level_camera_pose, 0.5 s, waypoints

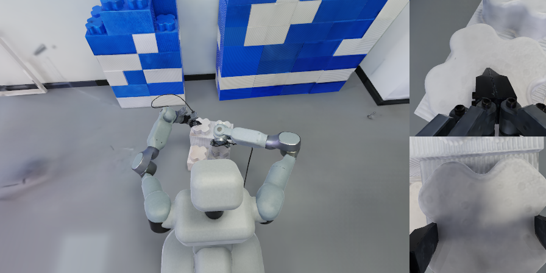R 107 1289 689, 5 98 21, 99 -2 -15, 87. L -24 1264 859, 68 70 24, 29 5 -96, 0. Camera 1620, 0 86 51, 100 0 0
R527822422505598521599498485087 L494816465568570524529505404000

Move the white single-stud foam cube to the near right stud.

R527820422504598522599499485101 L493815464568569524528505404000
